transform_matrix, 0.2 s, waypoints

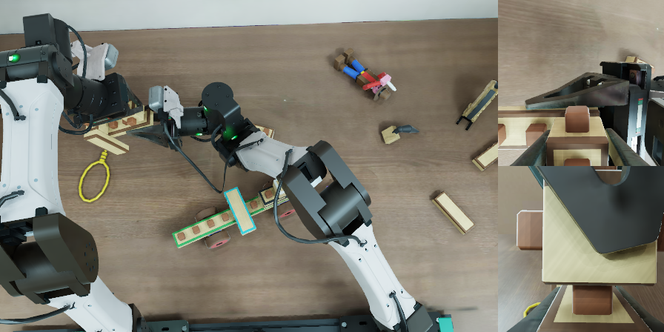R 401 242 155, -3 100 1, 100 3 0, 31. L 405 238 212, 26 -40 -88, 3 -91 42, 31. Camera 29 31 896, 35 -1 -94, -3 -100 0
right matrix: 0.003 1.000 -0.029 0.401 -0.013 0.029 0.999 0.242 1.000 -0.003 0.013 0.155; gripper: 0.031
left matrix: 0.965 0.034 0.258 0.405 0.139 -0.905 -0.401 0.238 0.220 0.423 -0.879 0.212; gripper: 0.031

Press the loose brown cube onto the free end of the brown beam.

right matrix: 0.003 0.999 -0.033 0.399 -0.011 0.033 0.999 0.244 1.000 -0.003 0.011 0.155; gripper: 0.000
left matrix: 0.974 0.053 0.222 0.401 0.139 -0.909 -0.393 0.240 0.181 0.414 -0.892 0.203; gripper: 0.000
